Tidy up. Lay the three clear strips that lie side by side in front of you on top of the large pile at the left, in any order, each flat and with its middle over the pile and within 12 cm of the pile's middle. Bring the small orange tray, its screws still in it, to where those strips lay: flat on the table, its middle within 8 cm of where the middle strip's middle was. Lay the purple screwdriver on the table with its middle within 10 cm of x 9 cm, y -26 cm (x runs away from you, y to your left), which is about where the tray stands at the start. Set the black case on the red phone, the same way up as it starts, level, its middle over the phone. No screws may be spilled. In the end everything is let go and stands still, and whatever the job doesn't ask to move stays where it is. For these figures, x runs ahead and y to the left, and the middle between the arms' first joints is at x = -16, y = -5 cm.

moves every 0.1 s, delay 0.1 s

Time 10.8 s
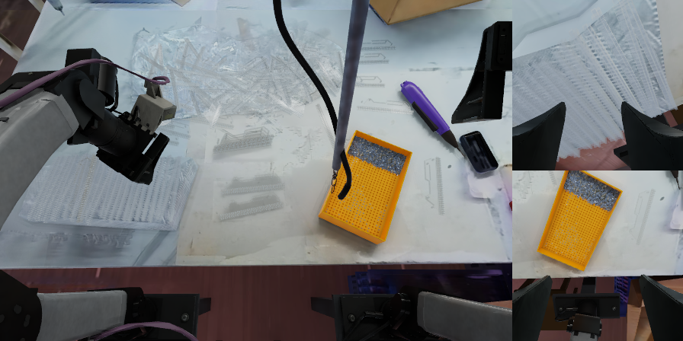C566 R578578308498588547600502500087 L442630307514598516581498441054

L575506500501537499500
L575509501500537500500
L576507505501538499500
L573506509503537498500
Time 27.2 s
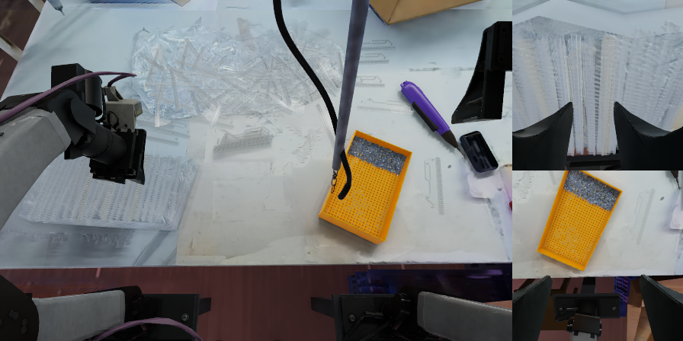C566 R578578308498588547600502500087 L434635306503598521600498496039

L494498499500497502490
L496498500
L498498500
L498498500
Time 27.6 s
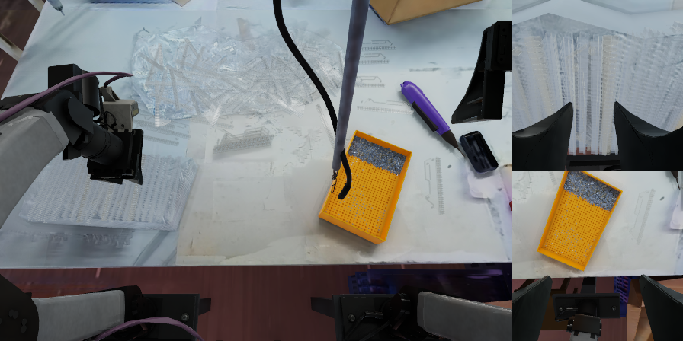C566 R578578308498588547600502500087 L433635305501598521600499498039

hold
hold
L500498501
hold
hold
L501498501
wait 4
L500498501
L500498501
L500498502
L500498502
L500499502
R495509503496502501460 L500499502501500500517
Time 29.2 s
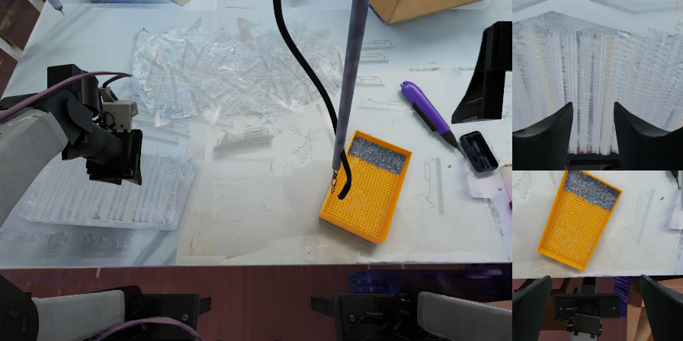C566 R578578308498588547600502500087 L432635305501598521600499499039

R491518506493504502460 L500499501501500500517
R481538512484509504470 L500488501501500500513
R475555517478513505492 L500477501
R470567521473518505495 L500459503504500500500
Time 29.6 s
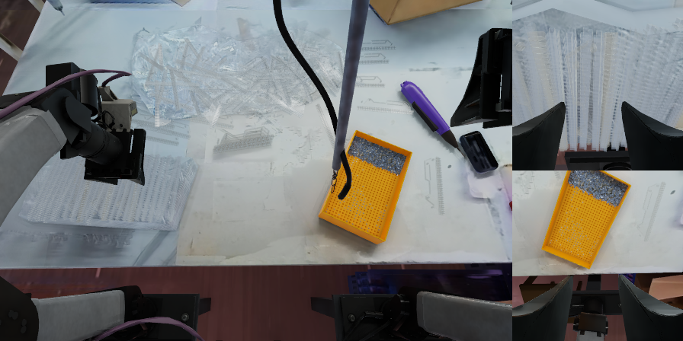C566 R574584310497592539600505498043 L432633305501598520600499499055

R468570521471521505500 L500448504507500500500
R467570521471522505500 L499447505512500500500
R466570521471523505500 L499452505515500500500
R465570520472522505500 L500467502512500499500
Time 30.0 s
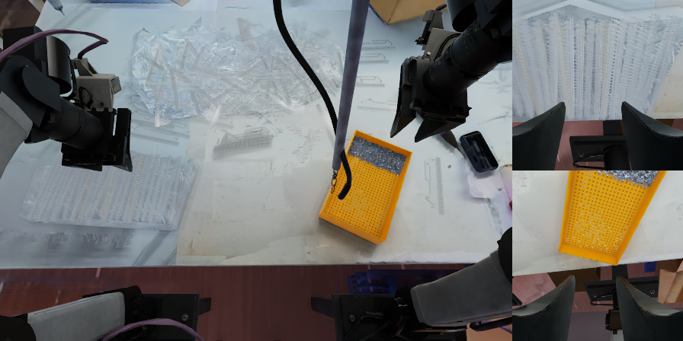C566 R563607317496600507598506480040 L432616306499596529600501499055

R463568521472522506500 L501478500508500498500
R469558518482517505500 L501492500503500498500
R476551514490513504500
R485535508497508503500 L501502500
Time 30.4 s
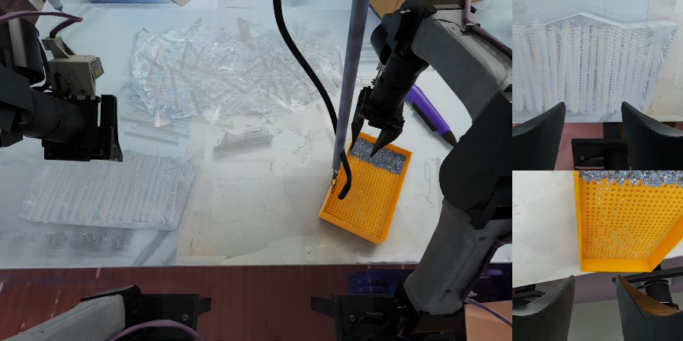C566 R555631323492598480593500462040 L432608306498592539600502500055

R490528499496505502500 L501502500
R493520495496503501500 L501502500
R494513495496502501500 L501502500
R495508496497501501500 L501502500
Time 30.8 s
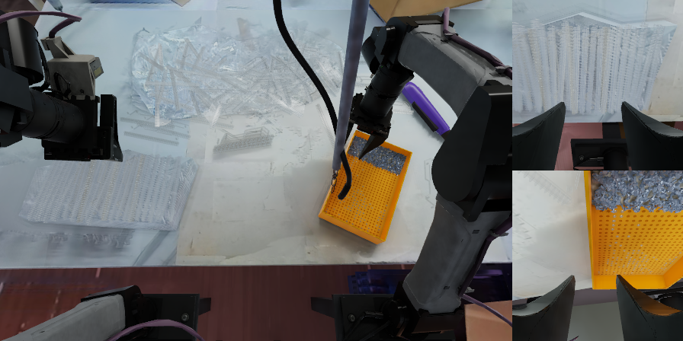C566 R553638324490598480591500458040 L432608306499592539600501500055

R495507497497501501500 L501502500
R495507497497500502500
R495507497497500502500
R496506497
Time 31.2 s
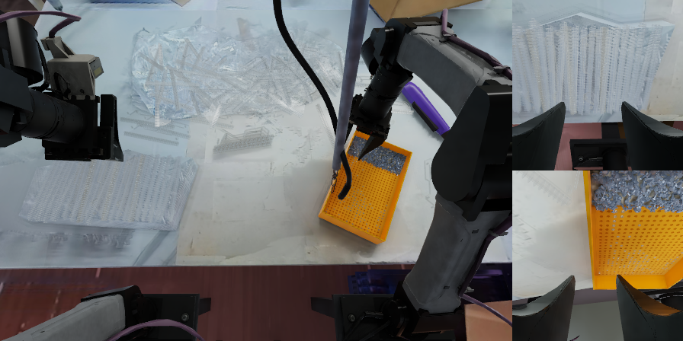C566 R552639324490597479590500457040 L432608306500592539600500500055

R497503498
R498501499
hold
hold
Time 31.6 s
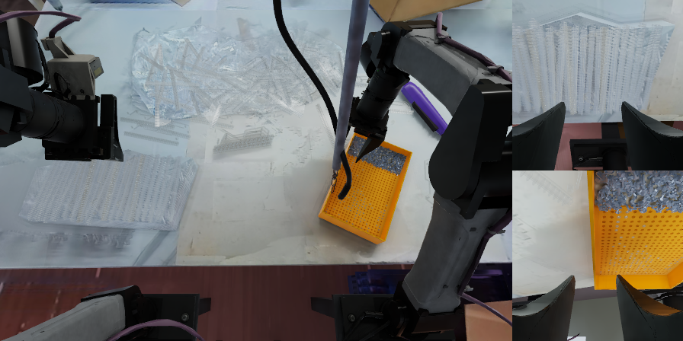C566 R551640323489597477590501457040 L432608307500592539600500500055

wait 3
R499509500500501499500
R498517500
R498523498
R499525497
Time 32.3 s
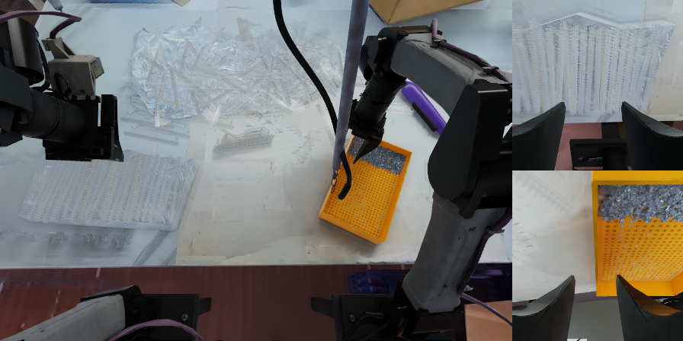C566 R551643324489597479590501457040 L432609307500592539600500500055

R500520497
R501514498
R501506499
hold
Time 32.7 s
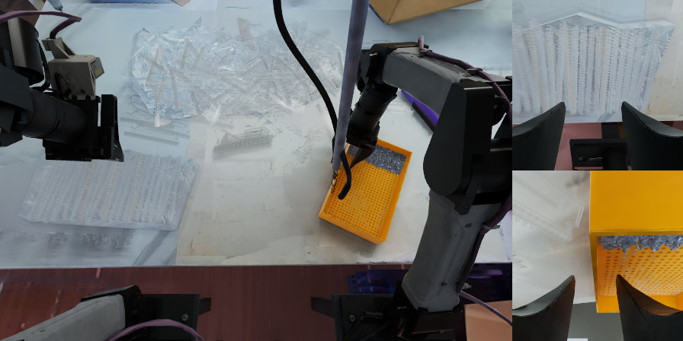C566 R551650323489597477590500456040 L432609307500592539600500500055

hold
hold
R501500500501501500460
R501500500501501500460
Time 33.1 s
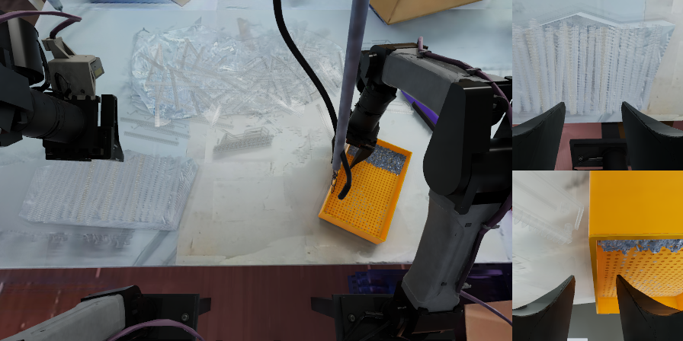C566 R550651323489597477590500456030 L432609307500592539600500500055

R501499500500501500481
R500498501
R500498501
R500498501
R500498501
R500498501
R500498501
R500498502
R500498502
R500498502
R500498502
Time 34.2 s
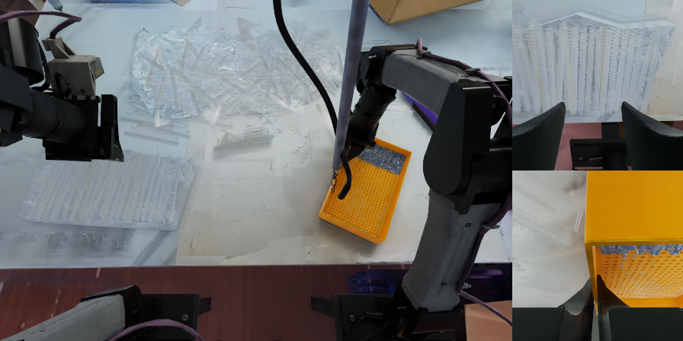C566 R550651323489597478590500456002 L432609307500592539600500500055

R500498502
R500498501
R500498501
R501499501
R501499501
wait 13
R499487501
R498476501
R485470499501507500498
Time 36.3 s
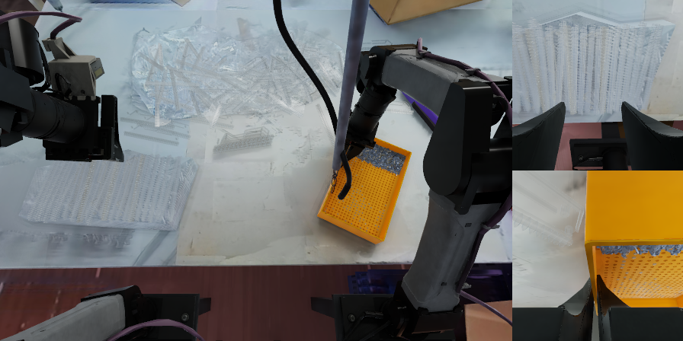C566 R550650323488597477590500455002 L432609306500592538600500500055

R473469498502514500498
R457475494502523500498
R446480490501529500498
R442488486499534501498
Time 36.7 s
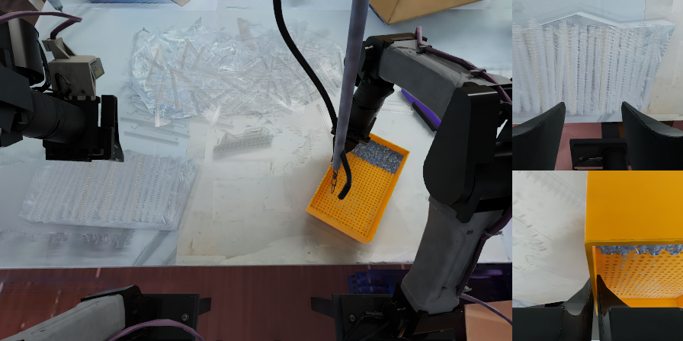C566 R543644323487597482585501447002 L432609306500592538600500500055

R442494482497537501498
R443495482496539501498
R443494482495539501498
R443493483495540501498
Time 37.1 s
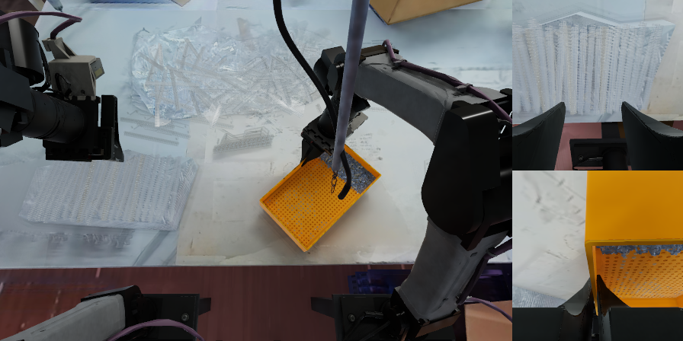C566 R524643320482598489565503424002 L432609306500592538600500500055

R445494484495540502498
R456502486495534502498
R468509488494529502499
R483514490494520501499
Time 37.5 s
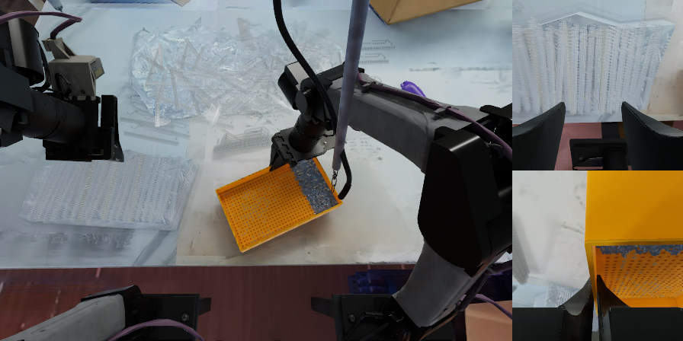C566 R509643317479598495542505409002 L432609306500592538600500500055

R493516491495513501498
R497515492495508501498
R499516491495505501499
R499513491495503501499
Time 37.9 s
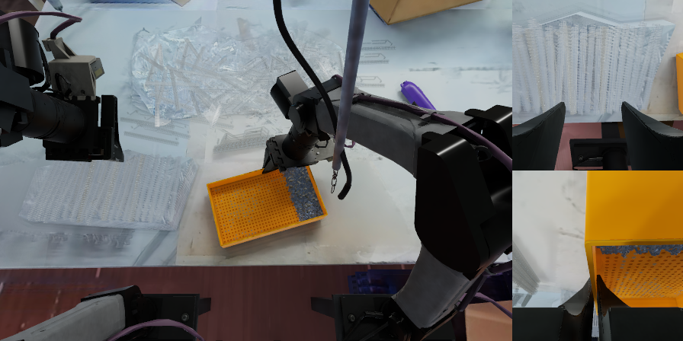C566 R505648317478597498528505404002 L432609306500592538600500500055

R499511490495502500498
R499509490495502500498
R499509490495502500499
R500509490495502500499
R499509490495502500499
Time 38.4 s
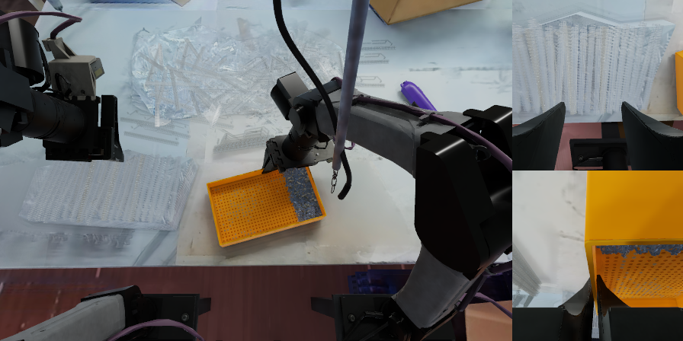C566 R505649317477597498527505404002 L432609306500592538600500500055

R499508491495501500499
R499506494497501501499
R499505495
R500503497
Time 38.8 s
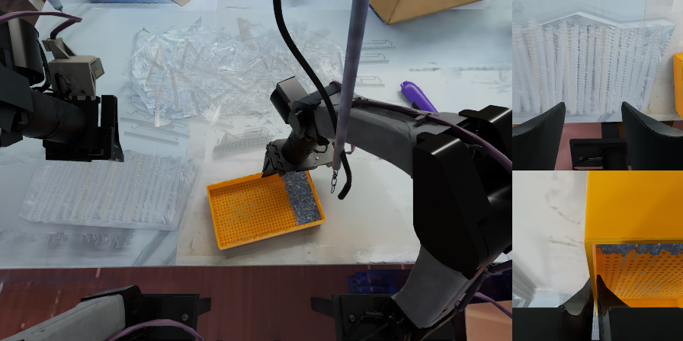C566 R505650315477597496525502403002 L432609306500592538600500500055

hold
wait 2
R500500500500500500533
R500500500500500500533
R501501501500499499523
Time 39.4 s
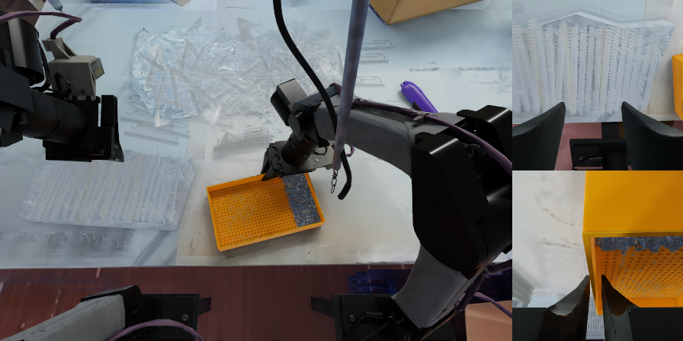C566 R504650314476597495525501403022 L432609306500592538600500500055

R502501501
R502501502
R501501503
R502488503
R502475503
R513460512505494499536
